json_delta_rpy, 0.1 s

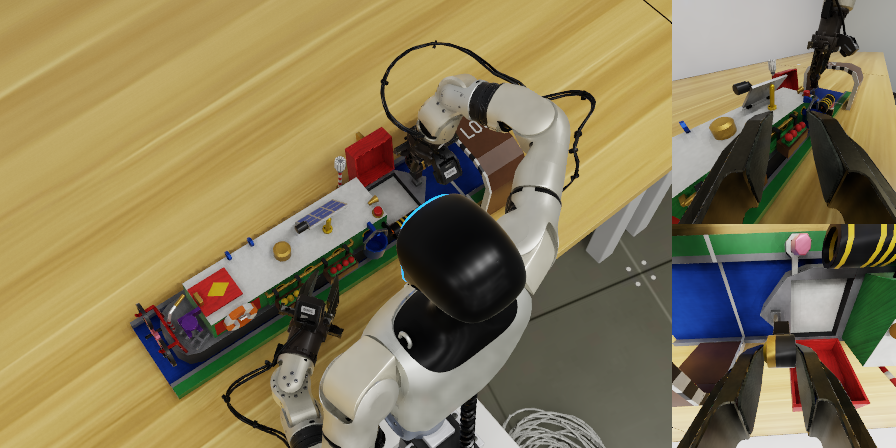R 297 -228 119, 15 0 -99, 7 100 1, 23. L 213 30 154, 58 -82 -2, -82 -58 0, 26. Camera -308 417 1554, 37 -29 -88, -62 -79 0

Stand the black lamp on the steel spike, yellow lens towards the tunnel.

{"right": {"position": {"x": 0.7, "y": -1.5, "z": -2.3}, "rotation": {"roll": 0.0, "pitch": -0.2, "yaw": 0.5}, "grip": 0.15}, "left": {"grip": 0.34}}
